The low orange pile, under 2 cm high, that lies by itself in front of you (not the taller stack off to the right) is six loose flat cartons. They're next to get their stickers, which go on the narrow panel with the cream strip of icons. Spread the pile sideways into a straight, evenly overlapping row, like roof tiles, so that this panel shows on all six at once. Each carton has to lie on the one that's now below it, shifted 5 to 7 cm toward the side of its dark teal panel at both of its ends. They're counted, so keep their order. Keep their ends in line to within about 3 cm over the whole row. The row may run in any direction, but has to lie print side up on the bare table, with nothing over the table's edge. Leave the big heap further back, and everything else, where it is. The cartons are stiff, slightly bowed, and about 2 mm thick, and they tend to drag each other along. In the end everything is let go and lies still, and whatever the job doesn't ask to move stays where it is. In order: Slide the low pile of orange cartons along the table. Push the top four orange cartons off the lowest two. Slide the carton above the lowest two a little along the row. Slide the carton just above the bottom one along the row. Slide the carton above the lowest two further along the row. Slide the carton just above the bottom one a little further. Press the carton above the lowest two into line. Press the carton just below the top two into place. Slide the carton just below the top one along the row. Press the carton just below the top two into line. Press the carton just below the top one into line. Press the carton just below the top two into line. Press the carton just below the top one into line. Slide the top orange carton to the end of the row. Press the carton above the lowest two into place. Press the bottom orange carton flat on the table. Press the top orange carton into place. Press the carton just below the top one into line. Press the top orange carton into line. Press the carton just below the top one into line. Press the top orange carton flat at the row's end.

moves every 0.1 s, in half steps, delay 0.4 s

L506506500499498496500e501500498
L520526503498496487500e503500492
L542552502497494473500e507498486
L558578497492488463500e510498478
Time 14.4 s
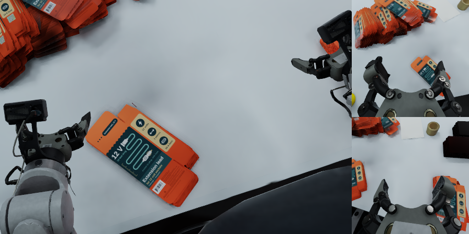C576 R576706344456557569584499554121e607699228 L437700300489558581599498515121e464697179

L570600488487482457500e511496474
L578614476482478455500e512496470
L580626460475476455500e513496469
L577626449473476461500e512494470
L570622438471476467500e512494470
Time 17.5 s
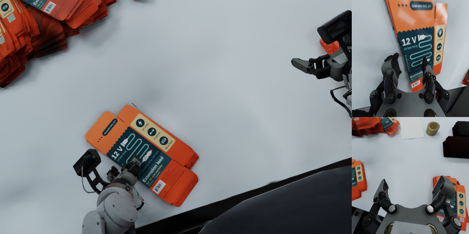C576 R576706344456557569584499554121e607699228 L468763282504583556566456561055e471695168

L501506496
L499506496
L501506496
L501506496
L499506496
L499506496
L499506496
L499506496
L501506496
L501502496
L501498496
L507498505
L512500515
L511500512
L505498504
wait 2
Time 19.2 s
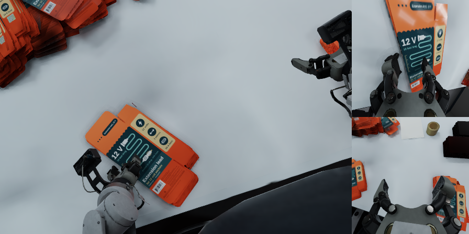C576 R576706344456557569584499554121e607699228 L469763282504583555565456561054e471695169

L504498506
L507498511
L513498517500504500500
L516498520500506500500
L519498526500508500500
L520498528500510500500
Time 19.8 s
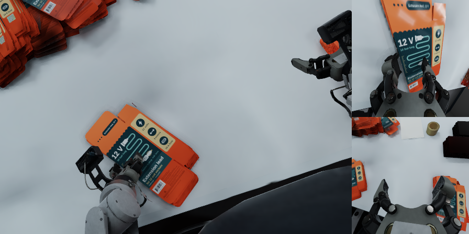C576 R576706344456557569584499554121e607699228 L470763284504583555565456561054e472696171

L523498531500510500500
L522498533500510500500
L520496528501510498500
L515496522502508501500
L508498513
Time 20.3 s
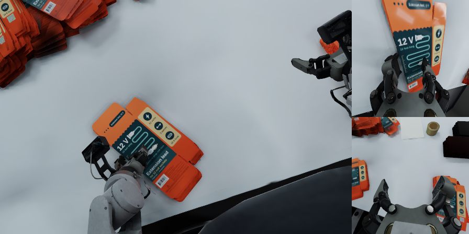C576 R576706344456557569584499554121e607699228 L474763289507584554569456558054e471697176

L506498506
L501498503
L501498503
L501496503
L501498503
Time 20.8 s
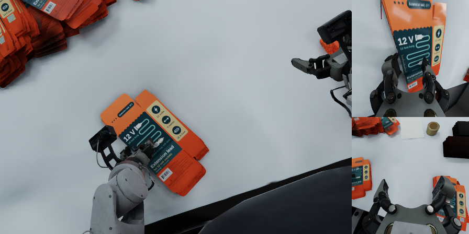C576 R576706344456557569584499554121e607699228 L477763294510584554573456553054e470697181

hold
L501498503
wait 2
L509498512500508500500
L518498521500516500500
L527498533500516500500
L531502538498514499500
L541502540498516499500
L541500540500516500500
L539500535500514500500
L537502532498512499500
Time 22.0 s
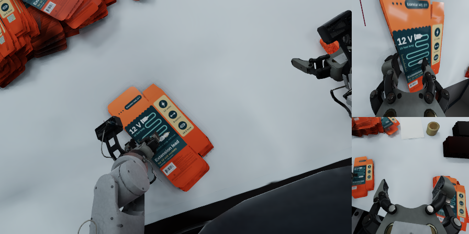C576 R576706344456557569584499554121e607699228 L482762299516583553577456546054e468697187

L529502525498510499500
L520500515500508500500
L508502507
hold
hold
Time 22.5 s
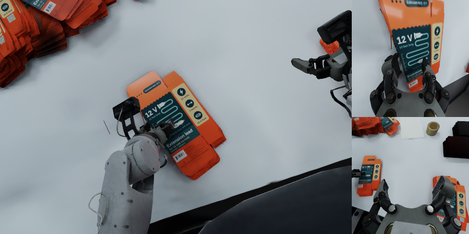C576 R576706344456557569584499554121e607699228 L491762308522583551582456536054e469697198

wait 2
L497502497
L493502495
L504502506498502499500
L516502514498504499500
L532498528500510500500
L542498532500514500500
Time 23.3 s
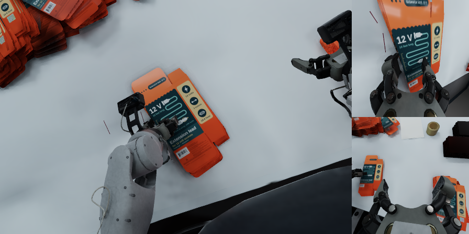C576 R576706344456557569584499554121e607699228 L493762310524583550583456533054e469696201

L541498533500514500500
L541498533500514500500
L542498532500512500500
L543498530500512500500
L539498527500512500500
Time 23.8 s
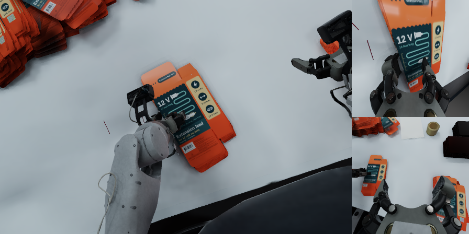C576 R576706344456557569584499554121e607699228 L500763315527583548586456527054e471695208

L536498525500512500500
L528498518500508500500
L519498513500506500500
L510498508
L503498503
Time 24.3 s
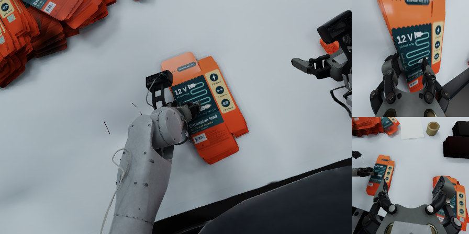C576 R576706344456557569584499554121e607699228 L510763322533584544588456517054e474691218

Le491500501
hold
L496498501
L495498502
hold
